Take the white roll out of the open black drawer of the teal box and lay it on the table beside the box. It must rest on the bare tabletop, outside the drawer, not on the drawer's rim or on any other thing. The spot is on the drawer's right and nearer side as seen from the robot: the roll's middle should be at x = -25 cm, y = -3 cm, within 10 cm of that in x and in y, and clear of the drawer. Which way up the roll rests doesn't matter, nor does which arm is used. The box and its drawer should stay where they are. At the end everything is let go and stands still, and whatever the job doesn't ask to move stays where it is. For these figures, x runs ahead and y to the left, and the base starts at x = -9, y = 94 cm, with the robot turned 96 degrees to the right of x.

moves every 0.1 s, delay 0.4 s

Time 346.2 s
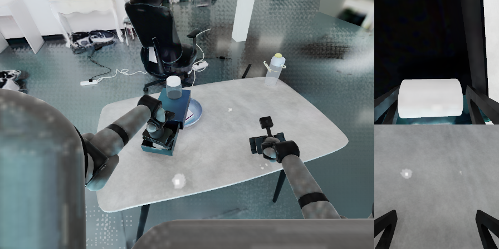C546 R585661381511568573598479505089e577606265 L475658373510598517589499455072e451576295

hold
hold
hold
hold
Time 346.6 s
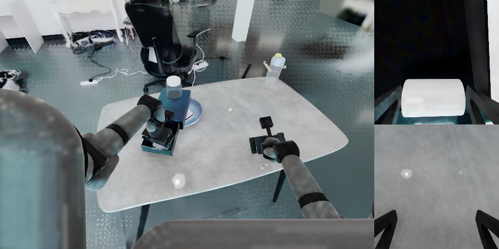C546 R585661381511568573598479505089e577606265 L474658374509598518589499455072e451576295

L500499500500500500463
L500500500500500500463
L501500500500500500476
L501499500500500500481
L501499500500500500481
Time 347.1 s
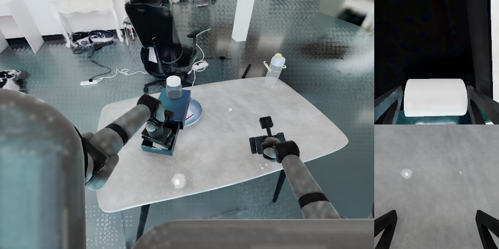C546 R585661381511568573598479505089e577606265 L474658374509598518589500455066e451575295

L501499499500500500481
hold
hold
L501491500502500499490
L501483500504500498490
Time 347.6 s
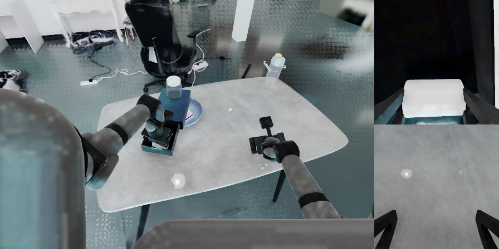C546 R585661381511568573598479505089e577606265 L473658374509598518590500456056e451575295

L501470499506500497490
L498466495507499496490
L506472487507499496490
L514483478506499497490
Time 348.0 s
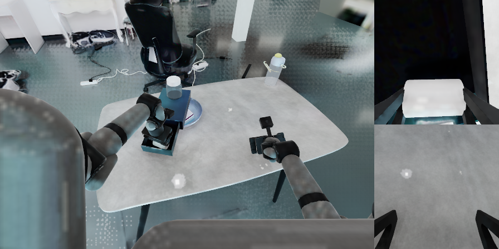C546 R585661381511568573598479505089e577606265 L475654375510597521589501455056e449576294

L516496476503500498490
L519503474502500498490
L519502474503499498490
L522503475502500498490
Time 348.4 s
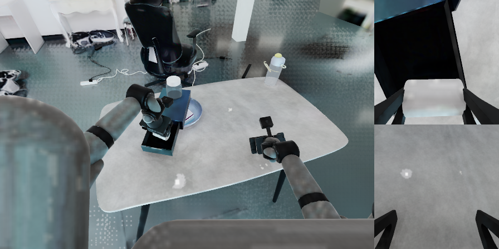C546 R585661381511568573598479505089e577606265 L477640374515593533590502456056e442579287

L523507474501500498490
L524505475503500498490
L524504477502500497490e519527475
L518517480501500498490e519524475
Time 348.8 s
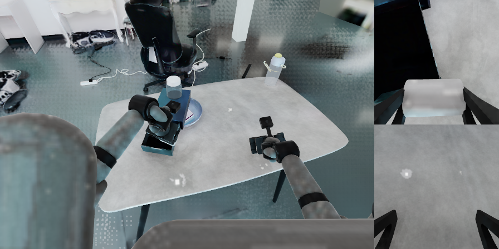C546 R585661381511568573598479505089e577606265 L485639365517591538589502455056e443589279

L517527483501500498490
L513525485501500498490
L507529490
L499531497e507507489
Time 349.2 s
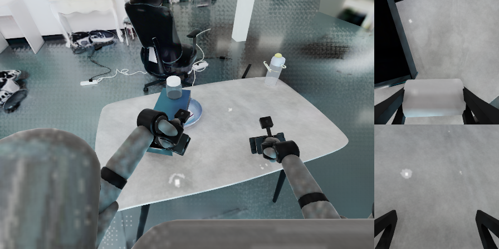C546 R585661381511568573598479505089e577606265 L493641357518589541589502455056e447598271

L498532497e509508490
L503519496
L502514499
L502513500
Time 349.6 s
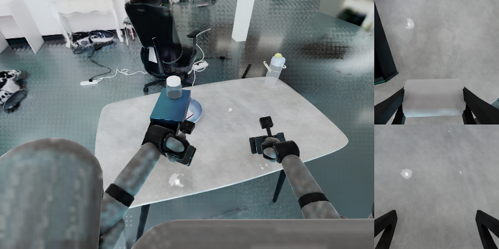C546 R585661381511568573598479505089e577606265 L497651353520588543590502456056e450602265

L501516498
L502512498e509505494
L502511498e510506493
L503510497
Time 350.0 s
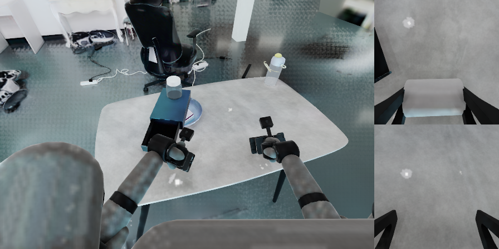C546 R585661381511568573598479505089e577606265 L497659353520588543590501456056e452604263

L501509498
L500509499
L501509499
L501506498
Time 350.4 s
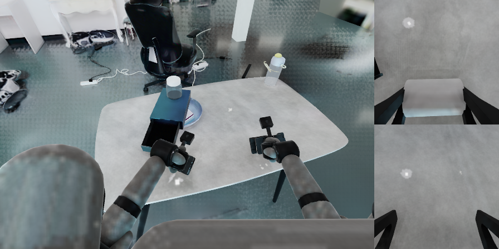C546 R585661381511568573598479505089e577606265 L498664353520588542589501455056e454605262

L501503498
L502501499e505503496
L502501499e505503496
L502501498
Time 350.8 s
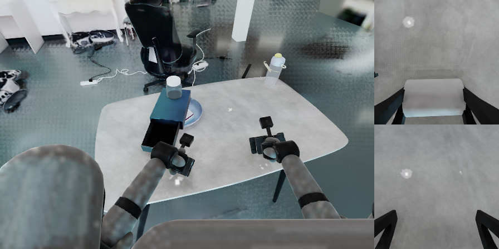C546 R585661381511568573598479505089e577606265 L497666353519588543590502456056e455606262

hold
hold
hold
hold
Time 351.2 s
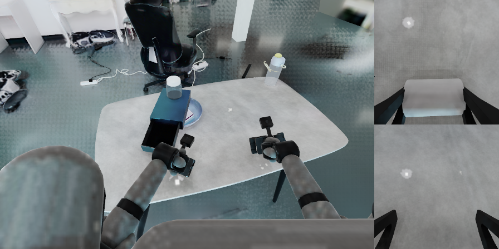C546 R585661381511568573598479505089e577606265 L498667353520588543589501455056e456606261

L500501499
L499502500
L500503500
L500504500
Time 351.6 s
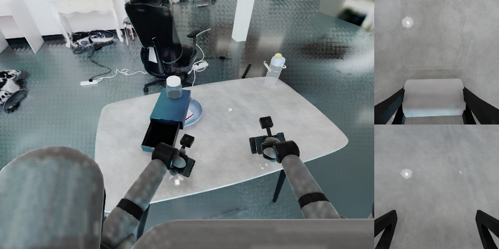C546 R585661381511568573598479505089e577606265 L498667353520588542589501455055e456606261

L500505500
L500500500
L500500500
hold
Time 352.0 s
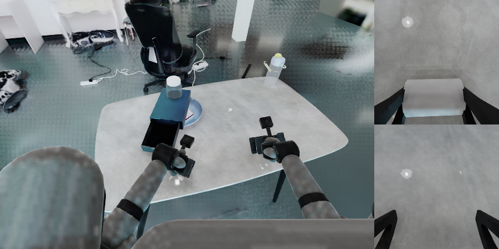C546 R585661381511568573598479505089e577606265 L498668352520588542589501455055e456606261

hold
L500500500500500500525
L500500500500500500525
L500500500500500500520
hold
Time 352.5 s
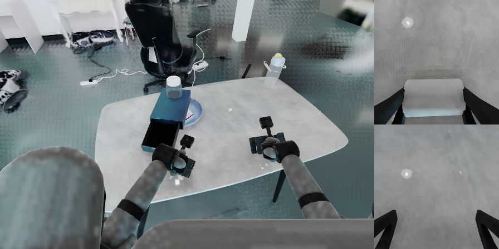C546 R585661381511568573598479505089e577606265 L498668353520588543589501455055e456606261

hold
hold
hold
L499489498
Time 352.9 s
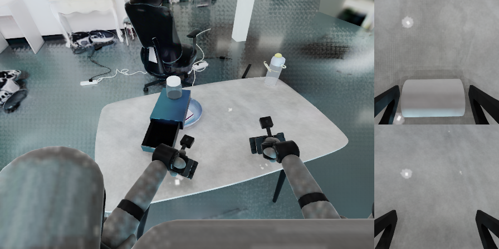C546 R585661381511568573598479505089e577606265 L498668353520588542589501455078e456606261

L498479495
L494468491504500498500
L491467485506500497500
L487470477507499497500
L488471474508499496500
L492483483505500498500
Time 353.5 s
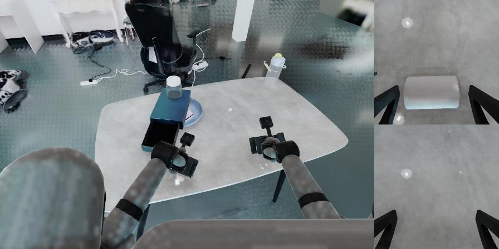C546 R585661381511568573598479505089e577606265 L498662352522587543589500455078e455607259

L497497491
L499501498
hold
L500498500
